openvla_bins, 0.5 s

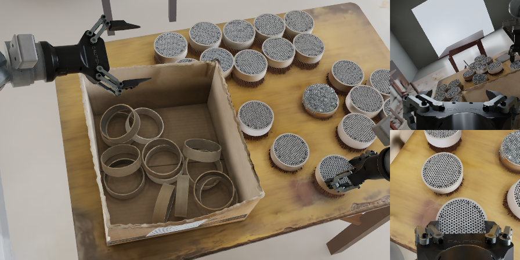R 325 102 927, -29 20 94, 79 -51 35, 79. L -94 -147 761, 87 -18 47, 22 98 -4, 100. Camera 870, 6 -51 -86

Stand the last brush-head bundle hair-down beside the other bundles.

128 126 126 128 128 128 255 128 128 128 128 128 128 254
